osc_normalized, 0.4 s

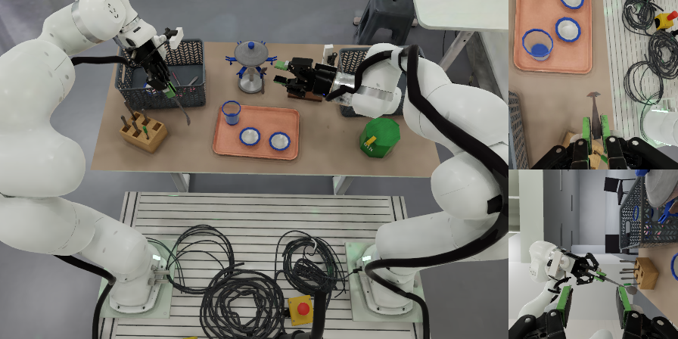R 482 -42 271, 30 95 0, -1 0 -100, 50. L 431 274 240, -30 -40 -87, -94 -2 33, 12. Camera -226 25 1047, 45 0 -89, 1 -100 1

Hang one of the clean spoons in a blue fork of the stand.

[0.000, 0.012, 0.001, 0.000, 0.000, 0.000, -0.22, 0.052, -0.273, 0.048, -0.379, 0.421, 0.534, 1.00]
